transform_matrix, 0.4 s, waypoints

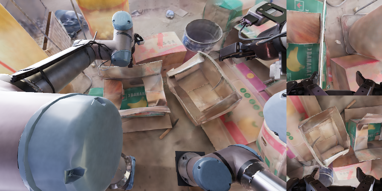R 375 -297 622, 48 3 -87, -3 100 2, 88. L 597 107 368, 26 3 -96, 96 10 27, 88. Camera 72 -2 938, 43 3 -90, 3 -100 -2
right matrix: -0.875 -0.028 0.484 0.375 -0.016 0.999 0.030 -0.297 -0.485 0.018 -0.875 0.622; gripper: 0.088
left matrix: -0.103 0.959 0.264 0.597 0.995 0.099 0.029 0.107 0.001 0.266 -0.964 0.368; gripper: 0.088

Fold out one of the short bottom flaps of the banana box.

left matrix: -0.094 0.989 0.117 0.494 0.989 0.106 -0.103 0.091 -0.114 0.106 -0.988 0.392; gripper: 0.050
